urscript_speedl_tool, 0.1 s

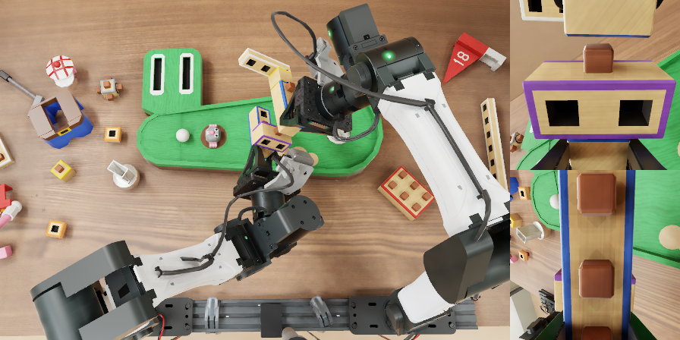R 58 689 289, -58 82 -1, 82 58 -4, 31. L 8 755 259, -8 25 96, 83 55 -7, 32. Camera 907, -1 96 28, 100 1 0

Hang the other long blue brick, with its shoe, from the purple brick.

speedl(in_tool([0.000, 0.000, 0.000, 0.00, 0.00, 0.00]), a=5) # right
rq_move(208) # right
speedl(in_tool([0.000, 0.000, 0.000, -0.02, 0.02, 0.11]), a=5) # left
rq_move(208) # left
